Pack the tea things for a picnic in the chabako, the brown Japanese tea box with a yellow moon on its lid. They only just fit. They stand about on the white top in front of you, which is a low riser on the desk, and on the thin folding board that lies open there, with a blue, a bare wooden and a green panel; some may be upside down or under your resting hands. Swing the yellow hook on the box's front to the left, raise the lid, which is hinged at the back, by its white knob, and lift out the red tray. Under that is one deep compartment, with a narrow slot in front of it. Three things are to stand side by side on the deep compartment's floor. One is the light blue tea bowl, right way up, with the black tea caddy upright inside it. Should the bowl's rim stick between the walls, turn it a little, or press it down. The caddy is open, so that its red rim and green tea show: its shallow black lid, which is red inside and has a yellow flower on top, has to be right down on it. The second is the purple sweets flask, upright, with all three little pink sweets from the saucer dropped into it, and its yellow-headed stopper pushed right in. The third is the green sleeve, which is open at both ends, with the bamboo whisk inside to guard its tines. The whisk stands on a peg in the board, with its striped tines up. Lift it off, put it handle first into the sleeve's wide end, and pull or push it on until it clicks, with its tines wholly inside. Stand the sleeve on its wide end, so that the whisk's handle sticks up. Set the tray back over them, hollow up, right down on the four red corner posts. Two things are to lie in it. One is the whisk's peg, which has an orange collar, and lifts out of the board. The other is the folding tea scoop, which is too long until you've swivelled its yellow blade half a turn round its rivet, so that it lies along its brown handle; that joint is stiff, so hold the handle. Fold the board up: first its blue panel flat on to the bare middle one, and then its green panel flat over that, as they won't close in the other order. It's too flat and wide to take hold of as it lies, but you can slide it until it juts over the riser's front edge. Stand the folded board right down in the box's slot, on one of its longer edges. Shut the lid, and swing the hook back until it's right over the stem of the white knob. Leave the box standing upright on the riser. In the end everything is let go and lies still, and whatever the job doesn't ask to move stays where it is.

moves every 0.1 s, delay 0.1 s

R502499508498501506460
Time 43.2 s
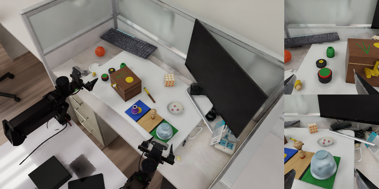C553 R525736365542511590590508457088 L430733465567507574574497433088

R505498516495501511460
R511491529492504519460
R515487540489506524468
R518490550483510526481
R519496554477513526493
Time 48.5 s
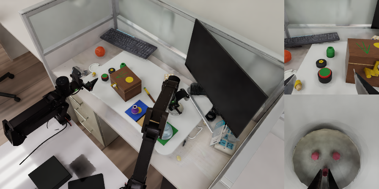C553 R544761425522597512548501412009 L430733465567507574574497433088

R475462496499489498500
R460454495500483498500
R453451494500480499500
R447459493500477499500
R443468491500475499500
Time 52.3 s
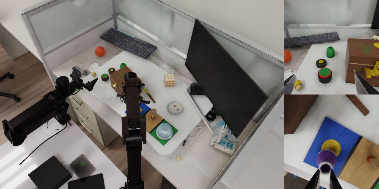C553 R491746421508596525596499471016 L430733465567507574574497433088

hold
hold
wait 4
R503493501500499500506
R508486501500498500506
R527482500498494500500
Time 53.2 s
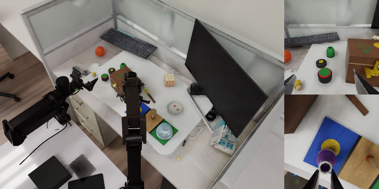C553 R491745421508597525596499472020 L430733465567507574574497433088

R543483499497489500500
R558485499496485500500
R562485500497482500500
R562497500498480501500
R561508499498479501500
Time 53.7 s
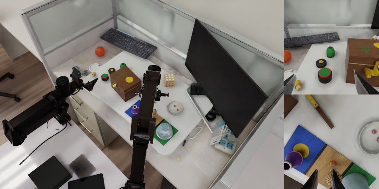C553 R516736422504597523599498488022 L430733465567507574574497433088

R557523500499480501500
R554532501501481501500
R548532504503483500500
R543528506504485500500
R530519506504488500500
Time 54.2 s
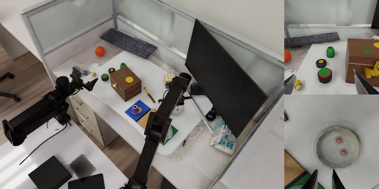C553 R544749422498598522599499514022 L430733465567507574574497433088

R520513504504491500500
R508505504503495501500
R502500504502498501500
R498499502
R497499501
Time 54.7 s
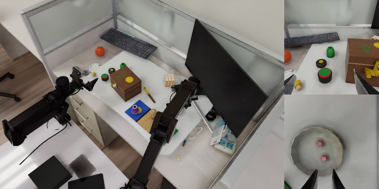C553 R552754423497597524598498522022 L430733465567507574574497433088

R497499501
R497499501
R498499501
hold
hold
hold
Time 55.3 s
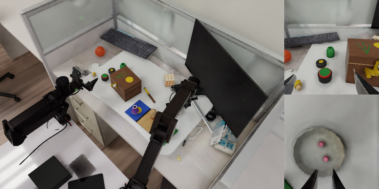C553 R551754423495597525597499522022 L430733465567507574574497433088

hold
R499507501
R498513503
R498514504
R500510504
R500508503
R500508503
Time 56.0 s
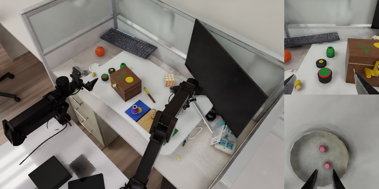C553 R550758424495597525597499523022 L430733465567507574574497433088

R500509503
R500509503501500500500
R500507502
R500506502
R501503502
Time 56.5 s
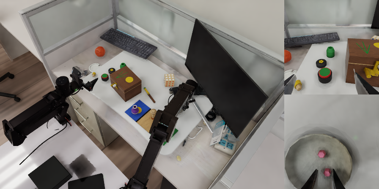C553 R550762425495597525597499524022 L430733465567507574574497433088

R501502501
R501501501500500500484
R501500501500500500484
R500500500500500500492
hold
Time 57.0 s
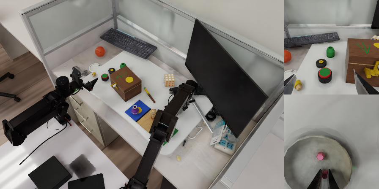C553 R550762425495597525597499524010 L430733465567507574574497433088

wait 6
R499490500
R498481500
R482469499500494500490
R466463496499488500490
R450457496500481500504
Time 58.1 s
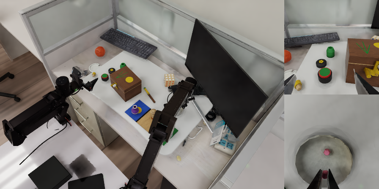C553 R546755425494597524596499527010 L430733465567507574574497433088

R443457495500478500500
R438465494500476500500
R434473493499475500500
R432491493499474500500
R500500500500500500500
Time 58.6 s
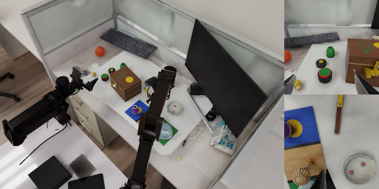C553 R517739423485597521580499561004 L430733465567507574574497433088

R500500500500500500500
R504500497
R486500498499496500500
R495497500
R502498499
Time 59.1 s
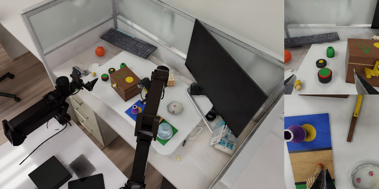C553 R512739423484597519576500565004 L430733465567507574574497433088

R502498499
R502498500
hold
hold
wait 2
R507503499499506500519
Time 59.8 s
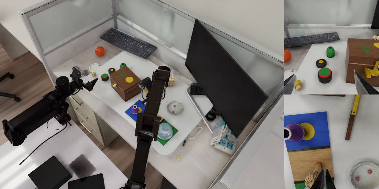C553 R514739423484597520577500564004 L430733465567507574574497433088

R514507498499513500519
R526513497499525499511
R536517498499534498500
R542519498500540498500
R542520498501541499500
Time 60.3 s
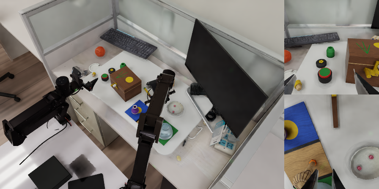C553 R523744421492597521593500536022 L430733465567507574574497433088

R541518498502541499500
R539517499503540499500
R531513500503531499500
R523509500503523499500
R512506501502512500500
